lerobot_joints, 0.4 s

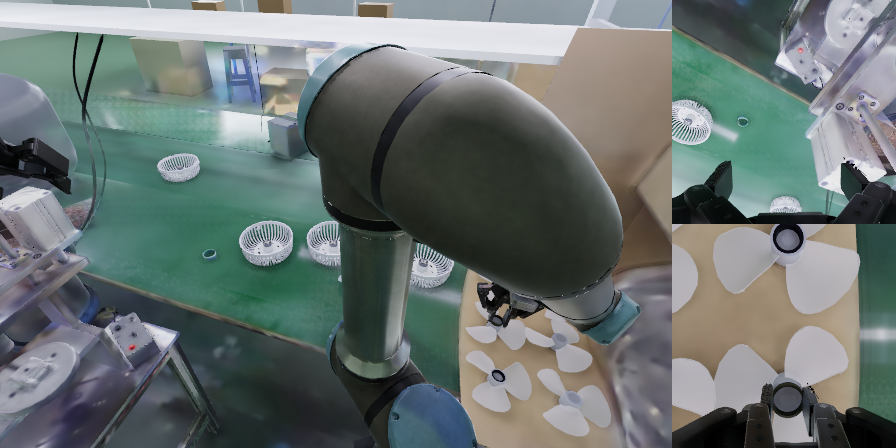R joints 16 -93 136 -134 -90 -41, 232 -540 57, 1 0 -100, 53 85 1, 27. L joints 72 -126 111 -104 -82 -16, 382 286 429, 50 -1 -87, -1 100 -1, 88. Camera -135 -69 700, 77 -17 -62, -22 -97 0
{"right_j1.pos": 16.4, "right_j2.pos": -93.1, "right_j3.pos": 136.1, "right_j4.pos": -133.7, "right_j5.pos": -90.3, "right_j6.pos": -40.7, "right_grip.pos": 31, "left_j1.pos": 71.6, "left_j2.pos": -126.0, "left_j3.pos": 110.9, "left_j4.pos": -104.4, "left_j5.pos": -82.0, "left_j6.pos": -15.8, "left_grip.pos": 100}

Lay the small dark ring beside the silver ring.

{"right_j1.pos": 22.9, "right_j2.pos": -99.3, "right_j3.pos": 134.6, "right_j4.pos": -126.0, "right_j5.pos": -90.3, "right_j6.pos": -36.2, "right_grip.pos": 0, "left_j1.pos": 71.6, "left_j2.pos": -126.0, "left_j3.pos": 110.9, "left_j4.pos": -104.4, "left_j5.pos": -82.0, "left_j6.pos": -15.8, "left_grip.pos": 100}
